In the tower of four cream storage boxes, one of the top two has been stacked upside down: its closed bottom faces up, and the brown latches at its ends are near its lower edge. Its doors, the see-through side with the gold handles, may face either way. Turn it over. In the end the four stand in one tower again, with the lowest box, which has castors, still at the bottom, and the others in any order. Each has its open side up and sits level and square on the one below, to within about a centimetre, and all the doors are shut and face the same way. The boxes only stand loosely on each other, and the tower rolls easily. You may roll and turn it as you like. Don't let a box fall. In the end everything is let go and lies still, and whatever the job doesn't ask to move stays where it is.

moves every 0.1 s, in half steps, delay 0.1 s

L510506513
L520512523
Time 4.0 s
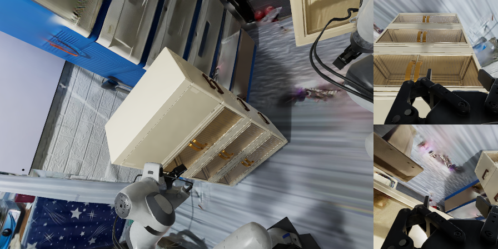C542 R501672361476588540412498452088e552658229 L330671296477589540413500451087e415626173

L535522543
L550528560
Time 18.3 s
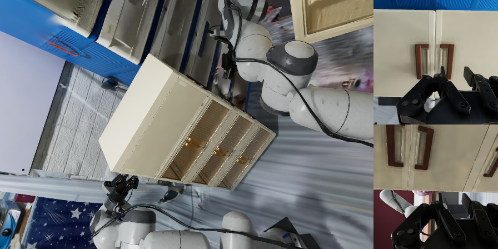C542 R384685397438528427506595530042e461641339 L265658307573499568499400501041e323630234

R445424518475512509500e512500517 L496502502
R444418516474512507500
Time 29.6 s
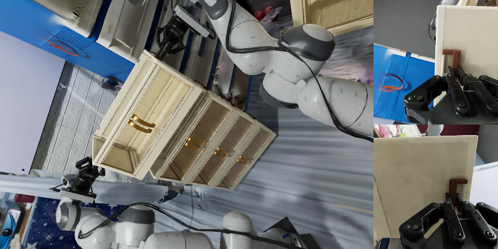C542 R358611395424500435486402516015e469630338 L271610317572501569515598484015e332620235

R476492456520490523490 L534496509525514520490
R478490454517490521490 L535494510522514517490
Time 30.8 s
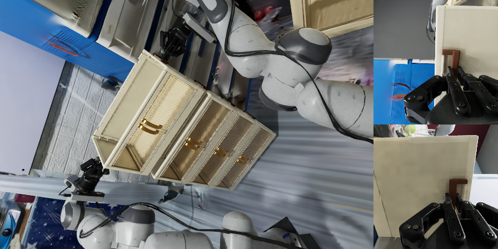C542 R358616396424500435499400500015e467630337 L271615318572500569500600499015e332620235

R479472453499488504490 L537478509504514501490
R479472453499490504490 L537478509503514500490
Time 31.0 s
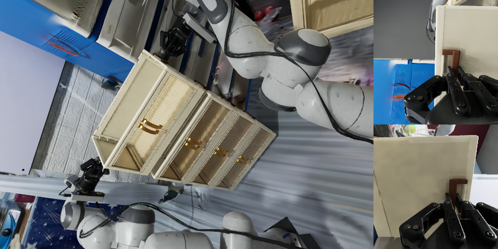C542 R358616396424500435500400500015e467631337 L271615318572500569500600500015e332620235

R479472453499490504490 L537478509503514500490
R479472453499490504490 L537478509503514500490
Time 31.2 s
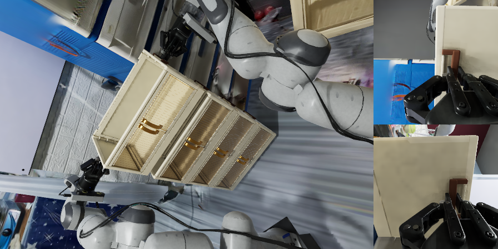C542 R358616396424500435500400500015e466631337 L271615318572500569500600500015e332620235

R479470453499490504490 L537478509503514500490
R478470454499490504490 L537478509503514500490
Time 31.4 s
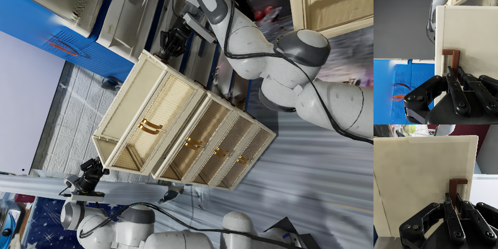C542 R358616396424500435500400500015e466631336 L271615318572500569500600499015e332620235

R478470454499490504490 L537478509503514500490
R486474443499490502490 L542490498504514498490
R494478431500490500490 L550500489504514495490
R494486431500490500490 L550506489504514495490
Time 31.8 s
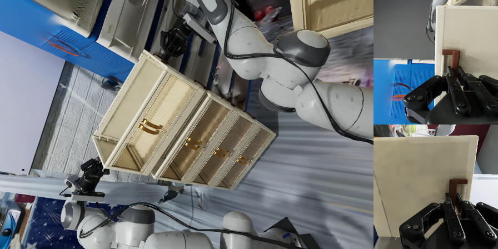C542 R358616395424501435499400500015e466631336 L271616317572500569501600499015e332620235

R491488434499490502490 L547506492502514497490
R490488441499490504490 L548498497503514500490
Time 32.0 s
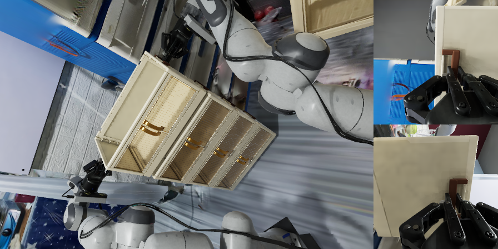C542 R359618394424502435498400500015e466630334 L271618316572499569502600500014e332620235

R490488446499490504490 L547494502503512500490
R490484448499490504490 L547490505504512501490
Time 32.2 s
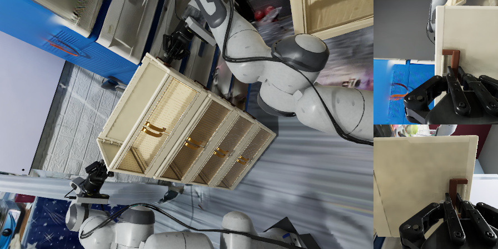C542 R359620393424501435497400501015e465629333 L271620316572499569502600500014e332620235

R489482450501490506490 L546490503503512500490
R487486449500490503490 L545490505502512501490
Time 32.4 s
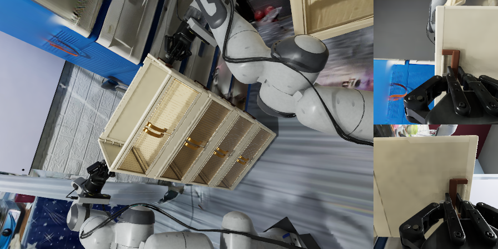C542 R359621393424501435498400501015e465629332 L272622316573499569502600500014e332620234

R486494450502490501490 L543496506500512500490
R486500453501490498490 L539502505500512500490
